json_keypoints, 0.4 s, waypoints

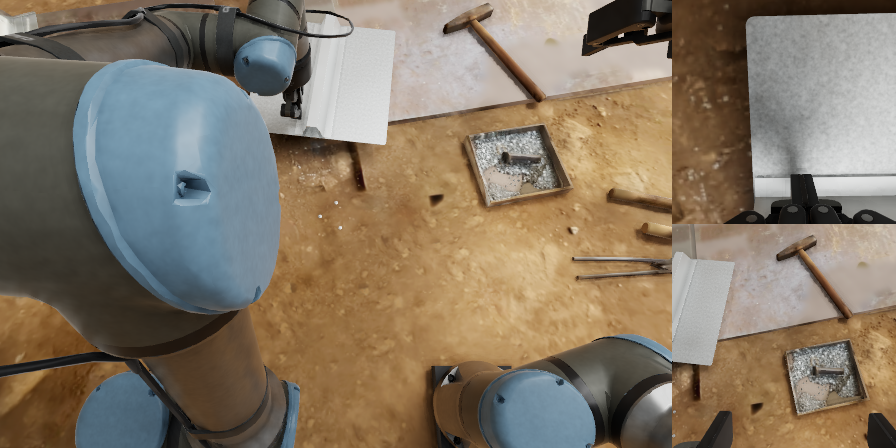R 379 -314 438, 48 0 -88, -2 -100 -1, 87. L 557 74 80, -1 0 -100, 99 -13 -1, 2. Camera 57 0 758, 35 -1 -94, 0 -100 1
{"right": {"points": [321.7, -314.2, 543.5, 380.1, -260.7, 438.6, 377.9, -368.0, 437.6]}, "left": {"points": [558.1, 73.7, 200.5, 568.1, 72.3, 80.4, 546.7, 75.1, 80.6]}}

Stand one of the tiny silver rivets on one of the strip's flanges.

{"left": {"points": [557.5, 73.8, 191.6, 566.5, 72.3, 71.5, 546.7, 74.9, 71.6]}}
